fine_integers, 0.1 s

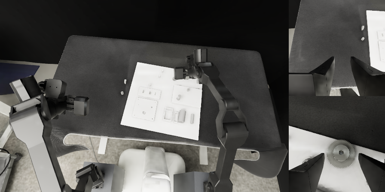R 556 -150 65, 56 10 -82, 18 -98 0, 52. L 266 337 261, 63 -4 -77, -5 -100 1, 24. Camera 19 55 854, 43 2 -90, 8 -100 2
55635,-14976,6476,-29361,-2591,-9204,5224,26574,33730,26143,29341,-691,10486,2445

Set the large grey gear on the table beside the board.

55633,-14976,6461,-29360,-2591,-9205,5300,26636,33774,26224,29384,-743,10495,2474
